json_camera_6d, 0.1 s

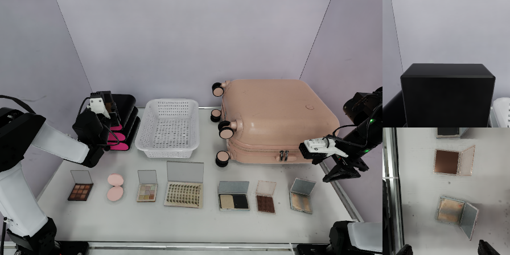R 374 121 558, -33 70 63, 1 -67 75, 56. L -331 -86 765, -14 -73 67, 99 -8 11, 52. Camera 682, 0 -75 -67
{"right": {"position": [0.374, 0.121, 0.558], "rotation": [-0.943, -0.257, -0.213, 0.013, -0.665, 0.747], "gripper": 0.056}, "left": {"position": [-0.331, -0.086, 0.765], "rotation": [0.026, -0.681, -0.732, 0.990, -0.081, 0.111], "gripper": 0.052}}

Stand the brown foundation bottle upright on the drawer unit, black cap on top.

{"right": {"position": [0.374, 0.121, 0.558], "rotation": [-0.943, -0.256, -0.213, 0.013, -0.666, 0.746], "gripper": 0.056}, "left": {"position": [-0.333, -0.083, 0.769], "rotation": [0.017, -0.663, -0.749, 0.989, -0.098, 0.109], "gripper": 0.038}}
